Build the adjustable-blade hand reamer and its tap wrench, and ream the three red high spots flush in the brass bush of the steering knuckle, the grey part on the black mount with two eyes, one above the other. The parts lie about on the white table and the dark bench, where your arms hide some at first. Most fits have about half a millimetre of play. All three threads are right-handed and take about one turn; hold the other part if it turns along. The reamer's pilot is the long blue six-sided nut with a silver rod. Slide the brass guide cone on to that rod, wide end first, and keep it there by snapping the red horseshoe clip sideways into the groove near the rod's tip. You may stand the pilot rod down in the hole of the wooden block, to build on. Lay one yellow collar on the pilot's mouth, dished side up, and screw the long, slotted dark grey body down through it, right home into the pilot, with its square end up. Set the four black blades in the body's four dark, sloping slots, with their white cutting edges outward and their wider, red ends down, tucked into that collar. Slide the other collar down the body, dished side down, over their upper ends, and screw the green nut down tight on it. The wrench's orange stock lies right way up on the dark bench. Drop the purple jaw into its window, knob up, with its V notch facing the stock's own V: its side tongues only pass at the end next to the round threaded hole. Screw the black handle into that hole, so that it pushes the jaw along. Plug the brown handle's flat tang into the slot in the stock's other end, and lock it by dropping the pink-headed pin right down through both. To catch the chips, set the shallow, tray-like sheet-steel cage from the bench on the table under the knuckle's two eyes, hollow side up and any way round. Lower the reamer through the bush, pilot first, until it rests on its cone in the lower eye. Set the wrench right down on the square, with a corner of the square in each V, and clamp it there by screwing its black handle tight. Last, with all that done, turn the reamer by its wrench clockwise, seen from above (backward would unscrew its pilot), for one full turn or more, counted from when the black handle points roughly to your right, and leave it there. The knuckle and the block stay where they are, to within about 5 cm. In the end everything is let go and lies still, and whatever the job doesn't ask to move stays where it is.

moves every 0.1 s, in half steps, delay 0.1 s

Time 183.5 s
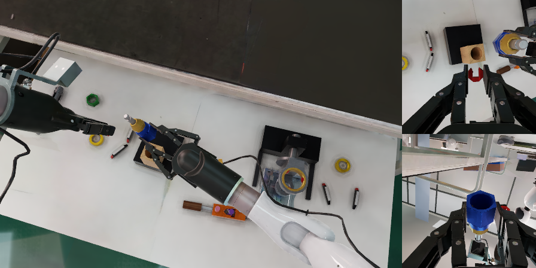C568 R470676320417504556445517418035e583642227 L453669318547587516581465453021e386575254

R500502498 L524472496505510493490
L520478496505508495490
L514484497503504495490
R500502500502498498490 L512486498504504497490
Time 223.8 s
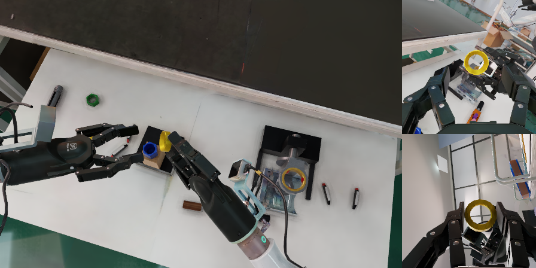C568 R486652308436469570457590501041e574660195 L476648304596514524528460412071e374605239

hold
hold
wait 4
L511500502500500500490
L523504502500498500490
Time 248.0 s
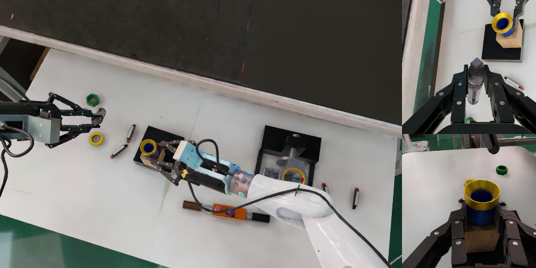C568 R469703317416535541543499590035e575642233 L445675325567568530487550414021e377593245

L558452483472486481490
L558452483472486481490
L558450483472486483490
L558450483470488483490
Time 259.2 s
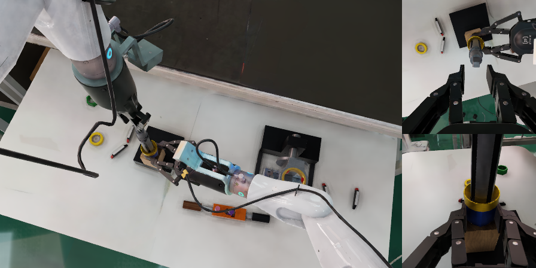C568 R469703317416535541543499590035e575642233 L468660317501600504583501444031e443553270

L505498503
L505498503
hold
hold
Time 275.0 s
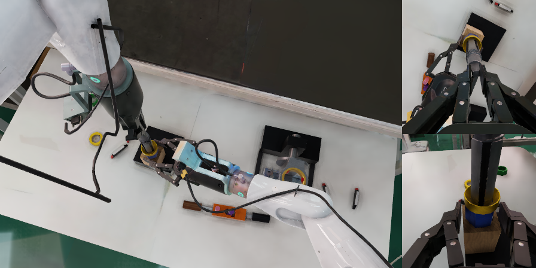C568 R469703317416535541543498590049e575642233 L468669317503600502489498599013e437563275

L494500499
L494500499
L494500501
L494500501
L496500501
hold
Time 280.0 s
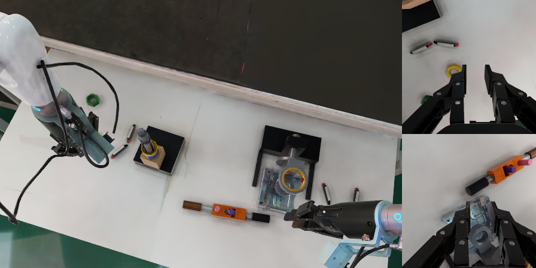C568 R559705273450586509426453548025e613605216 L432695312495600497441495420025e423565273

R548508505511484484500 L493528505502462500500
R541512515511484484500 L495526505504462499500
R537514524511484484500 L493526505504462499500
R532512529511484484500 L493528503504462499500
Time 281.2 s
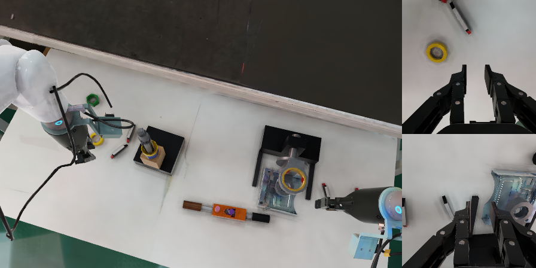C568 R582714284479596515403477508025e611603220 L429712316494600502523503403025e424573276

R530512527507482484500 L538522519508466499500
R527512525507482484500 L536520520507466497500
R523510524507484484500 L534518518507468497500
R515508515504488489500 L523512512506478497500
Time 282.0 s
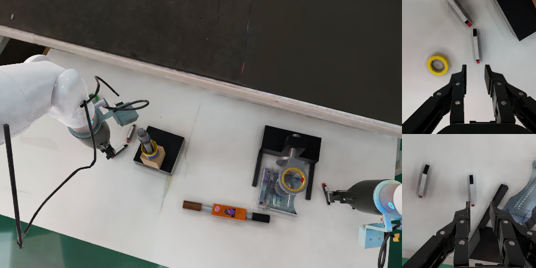C568 R591718291492598520401494489025e610603223 L439718322493599509559511420025e431576278

R505502505501496496500 L513506506502490498500
R505504507501494496500 L511506506502490498500
R508504509501492494500 L516506507504488497500
R506504509501496496500 L515504505504488497500
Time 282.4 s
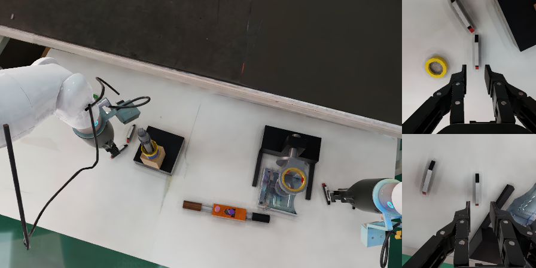C568 R593718292494598520401497485025e609604224 L440720324493599510566512425025e431578279

R501502506 L513502502
L509500502
L509498502
L506498501
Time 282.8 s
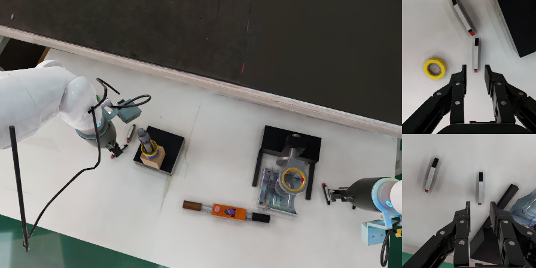C568 R594719293495598521401499484025e609604224 L441721324493599511568512428025e432578279

L506498501
L506498501
L504498501
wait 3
R498512500 L500514502
R496526503 L498528502
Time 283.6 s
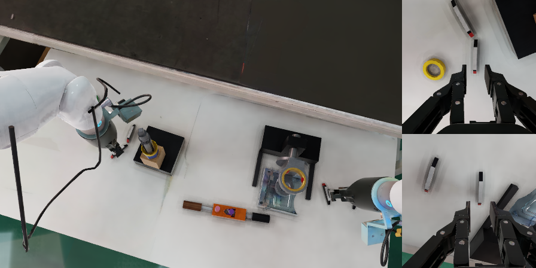C568 R594719293495598521401499484025e609604225 L442721324494599511569512428025e432578279

R494536503500498500500 L496536499500502500500
R494534503 L496534501
R496526501 L494526503
R498520502 L496520503
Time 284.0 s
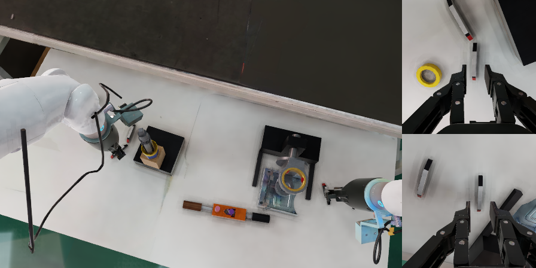C568 R593725294495598521401499483025e607607226 L441727324494599511568512428025e432583280

R498518502 L496518503e490524502
R498518500 L496518503e488524500
R498516500 L492516500
R500510500 L494510499
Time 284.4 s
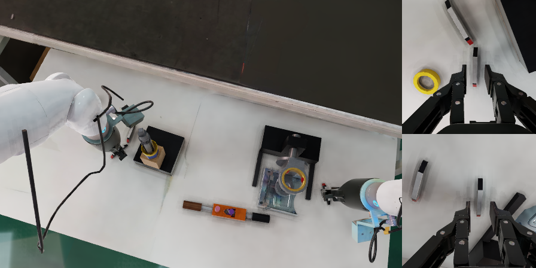C568 R593729295495598521401499483025e606609226 L442730325495599511568512428025e431587280

R498510502 L496510501
R498514502 L496514503
R498510500 L496512499
R500504498 L498506498
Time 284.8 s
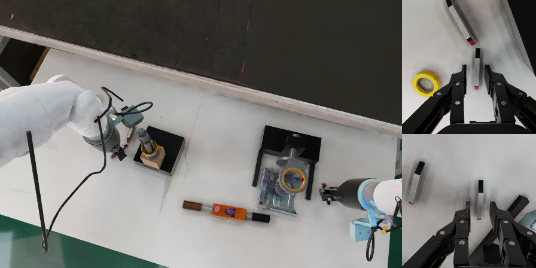C568 R592731295495598521401499483025e606610227 L441733325494599511568512428025e431589280

hold
hold
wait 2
R502500500500498500475 L500500500500502500475
R500500500500498500475 L500500500500502500475
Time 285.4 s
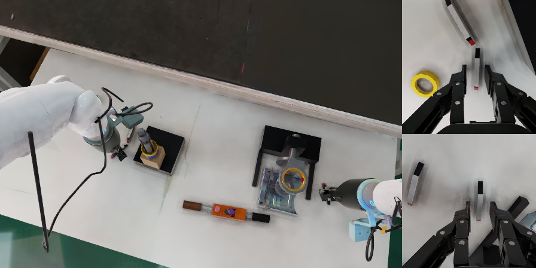C568 R592731295495598521401499483020e605611227 L441733325494599511568512428020e431590280

R500500500500502500486 L500500498500500500486
L498500498500500500494
R500500500500498500495 L498500500500500500495
R500500500500498500495 L498500500500500500495
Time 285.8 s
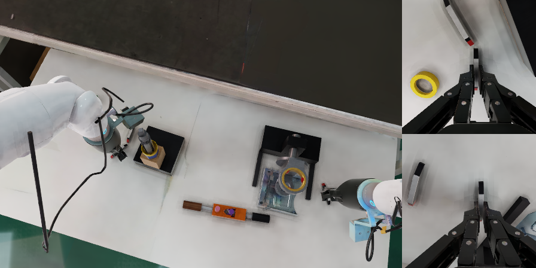C568 R592731295495598521401499483006e605611227 L441733325494599511568512427006e431589280

hold
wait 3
R498484498500502502495 L500486498
R495468497498504502495 L502474498500500498495
R484462489496510511495 L501468496498500490495
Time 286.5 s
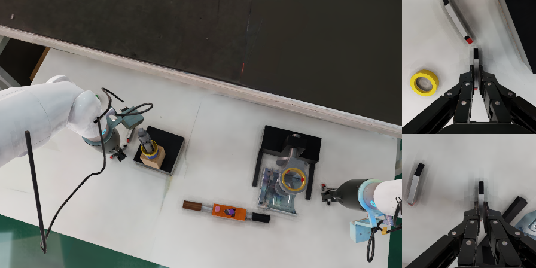C568 R592730294495598520401498484006e606610227 L441732325495599511568512427006e429588280

R470462483495518519495 L502470489495500485495
R464468472494524523495 L501472484496498480495
R460470469492526524495 L505472485498498476495
R457472465491526526495 L505472483499498472495
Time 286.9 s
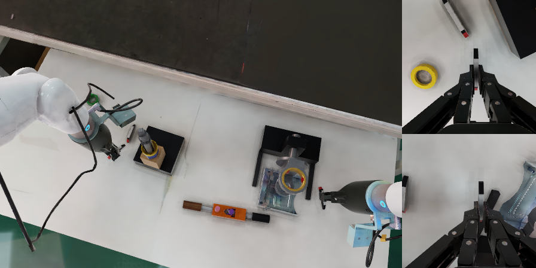C568 R586723290484597518401484498006e608607224 L441726322506599509567502426006e418585277

R455472468491526526495 L505472481498498468494
R457472465489528527495 L504474479500498467495
R454472462489526527495 L502476477502496469495
R456472463486524525495 L504476479505498471495
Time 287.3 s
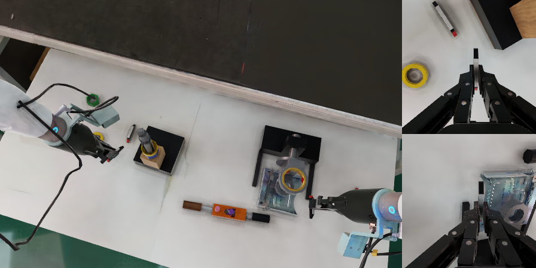C568 R576717283469594516408466518006e611606219 L443720318528596509566488426006e401588269

R454474462486524525495 L504478479505498473495
R451472465487524527495 L504478479507496472495
R452472460485524527495 L504476479509496470495
R445472478485524527495 L505476481511496471495
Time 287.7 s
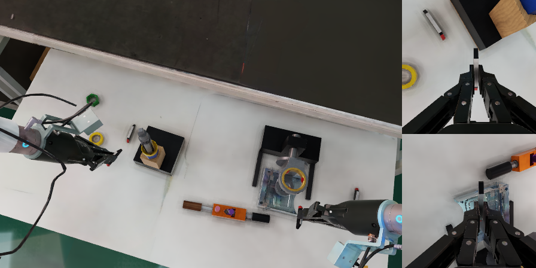C568 R566711276454588513421453538006e613607215 L444715314547587514562479424006e387592258

R436474494487524527495 L505476483513494471495
R434478515490522524495 L506478487514496475495
R434482527494520522495 L504480489510494480495
R442486527497516519495 L507482495509494482495
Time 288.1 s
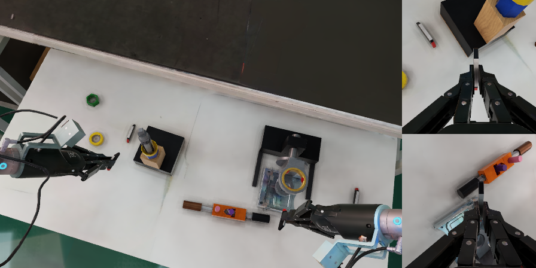C568 R553707276441580515438444555006e613609213 L445710311561576523559475423006e378598246

R440486526495516519495 L511484494511496484495
R436484528492518522495 L513482495515496483495
R444484525495514519495 L510484498512496486495
R446488525493516518495 L510486500512494486495
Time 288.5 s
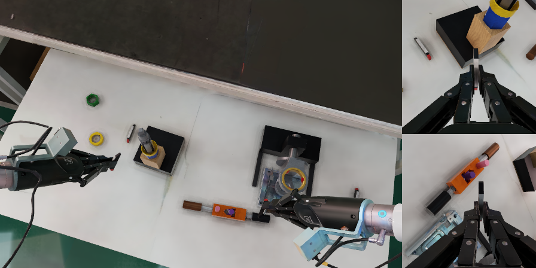C568 R542704281433571520454439564006e612613214 L447707310569565530557476422006e374602240

R438486528490518522495 L519480503517496483495
R451486519495510517495e488528502 L512490498510496488495
R453488519493512516495e488530500 L513486502512494488495
R441488523490516520495 L519480503517494484495
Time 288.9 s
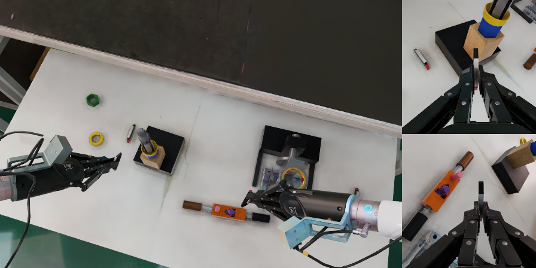C568 R532701287427563524470438572006e610618215 L450704310574555538557479421006e373606236

R448490518493512518495 L514488497510494486495
R449488520492514520495 L516484501514492487495
R442484527488518525495 L519478505522492486495
R453488519491512518495 L516488497510494488495
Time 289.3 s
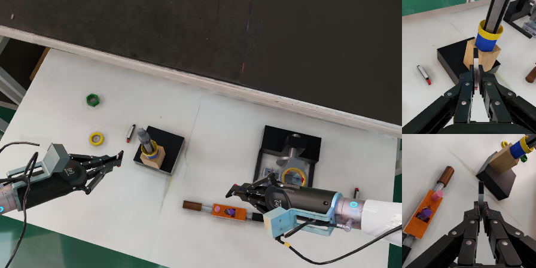C568 R521699291421554529487440579006e607623215 L452700310576543548559485420006e373611232

R453488519489512518495 L514486501512492488495
R440484530486518525495 L519476505520488486495
R453488519491512518495 L518488497512492488495
R454490517489512518495 L514484501512492488495e508538476
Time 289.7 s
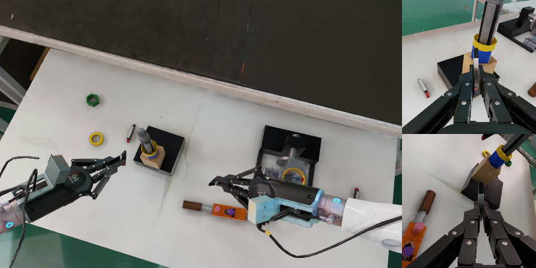C568 R511696296417545533504446584006e603629216 L455698310577532556562488422006e374618228

R444482529486516525495 L515478505518488488495
R456488516491510516495 L514488497511492492495
R456488516489510516495 L516486499512490490495
R446484526484516525495 L517476505520484488495
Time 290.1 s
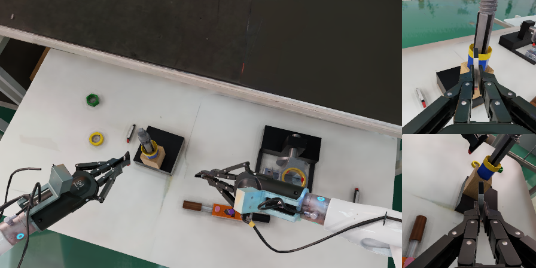C568 R503694300415538538519455587006e599634216 L458695310574521564566493425006e376626224

R432482529481518530495 L524478498520480486495
R432484527479516528495 L522474500520478486495
R436482526479516528495 L522476500518478486495
R442482525482514526495 L518480501514482489495
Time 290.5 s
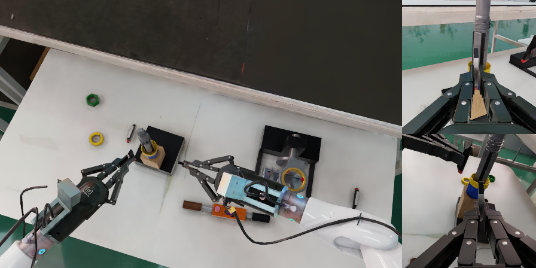C568 R491691306414527544537473589006e593641216 L462690310566505575575499434006e381637217

R458488516489508518495 L512484500509488492495
R466490515490508514495 L506488501507490495495
R470490514488508514495 L507488503507490497495
R469488510490506514495 L506490501506490497495
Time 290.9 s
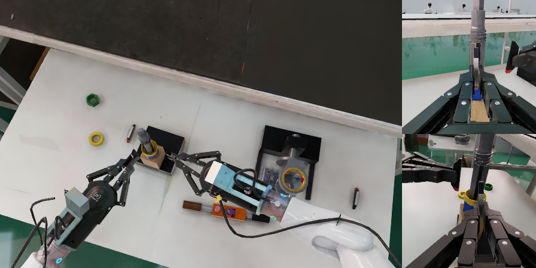C568 R483690310415520548546487588006e588646217 L464687310559497581581500441006e387644212

R478490510492506512495 L504490501505492495495
R481492510493504507495 L504492501503494495495
R487494507497502505495 L502494502
R487492505499502504495 L502494502504496497495
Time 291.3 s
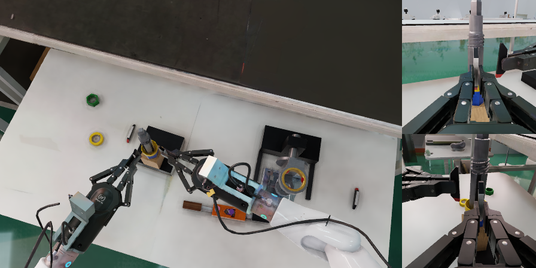C568 R479689311415518550550495587006e585648217 L465686310555493583583500445006e390648210

R487494507495504507495 L504496501504494499494
R485492507495504507495 L506494499504494497494
R485492505495502507495 L502492502504494497494
R491492504 L500496502
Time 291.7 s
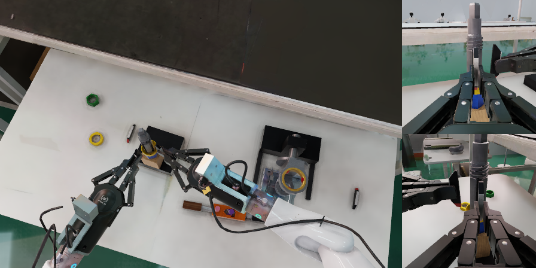C568 R477688312416516551552499585006e583649217 L466685310552491585585501448006e392650208

R494494503
R498494500
R498496500
R498496500
R498496502
R498496500
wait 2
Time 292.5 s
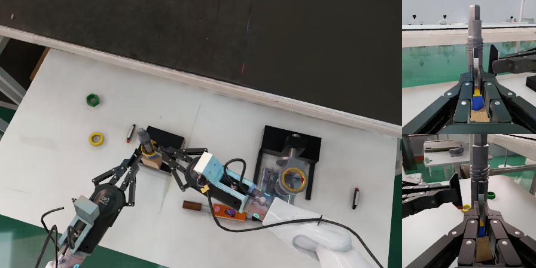C568 R476687313415515551552501585006e582649217 L466685310551490585586501449006e393651208

hold
hold
R496500503502502502495
R493502505505504503495
R490506500
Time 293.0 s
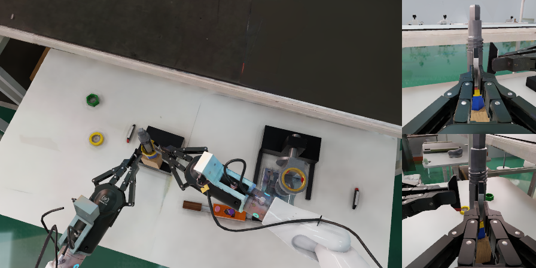C568 R476687314416514553553500585006e581650217 L466685310551490585586501449006e393651208

R491506498
R496502499
hold
hold
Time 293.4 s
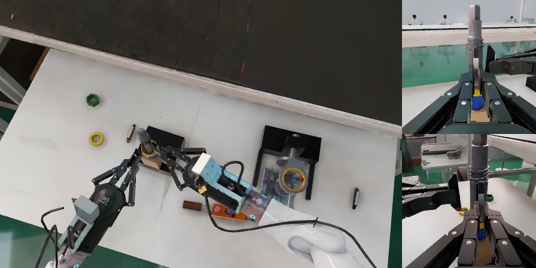C568 R475688314416513553554500584006e579651216 L466685310551490585586501449006e393651208

hold
R496500499
R496500499500502500495
R496500501
R498504500
R500504502
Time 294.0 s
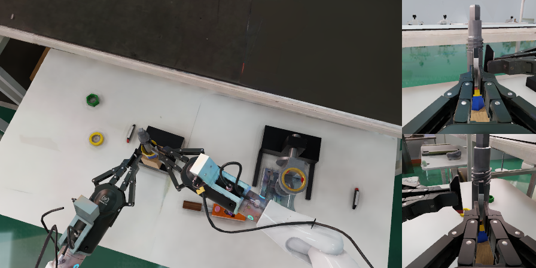C568 R474688313417513554554500584006e579652216 L466685310551490585586501449006e393651208

R498502500
R496500501
R498502502
R498502502
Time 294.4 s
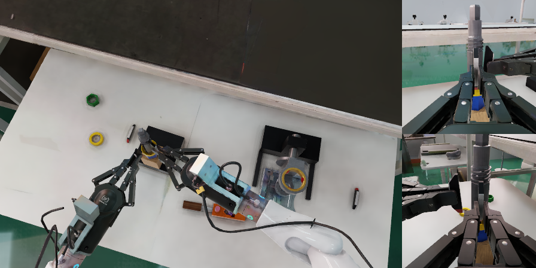C568 R474688314417513554554500584006e579652216 L466685310551490585586501449006e393651208

hold
R496500501
hold
hold
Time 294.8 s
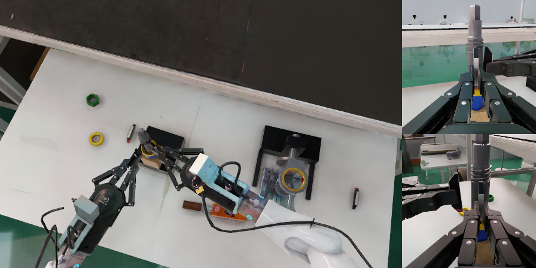C568 R474688314417513554554500584006e579652216 L466685310551490585586501449006e393651208

R498502502
hold
hold
hold
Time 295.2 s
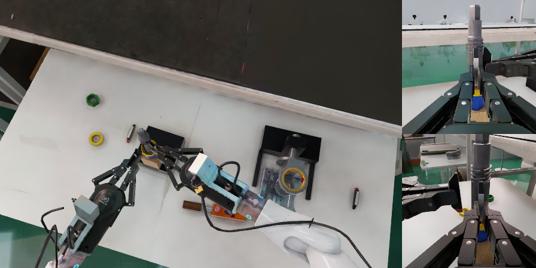C568 R473689314417513554554500584006e578652216 L466685310551490585586501449006e393651208

hold
R500504500
R500506502
R498506502500500498495
R498504502
R498504502499500496495
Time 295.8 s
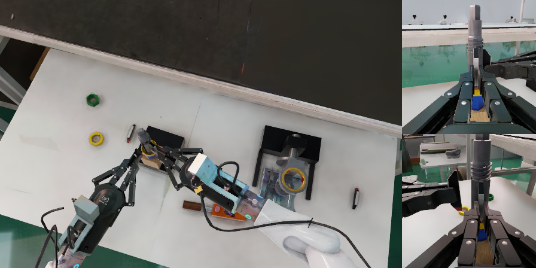C568 R473689314417513554554500584006e578652216 L466685310551490585586501449006e393651208

R498506500
R500506500
R500508500
R500506500
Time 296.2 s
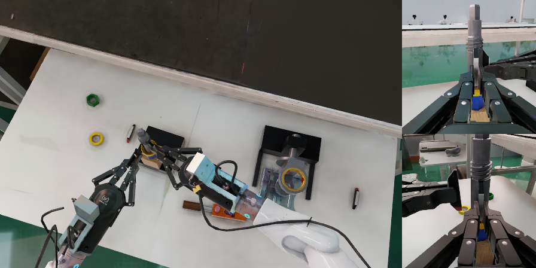C568 R473690314417514554554499584006e578652217 L466685310551490585586501449006e393651208

hold
hold
hold
R500502500498500500514
R500502500498500500512
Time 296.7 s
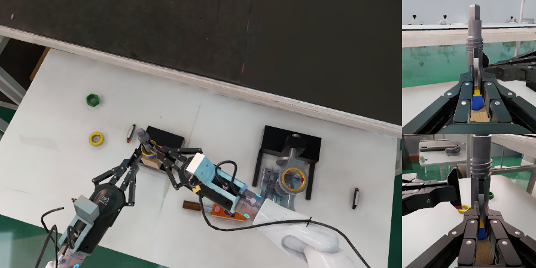C568 R473690315417515554554499584006e578652217 L466685310551490585586501449006e393651208

R500500500500500500509
hold
hold
hold
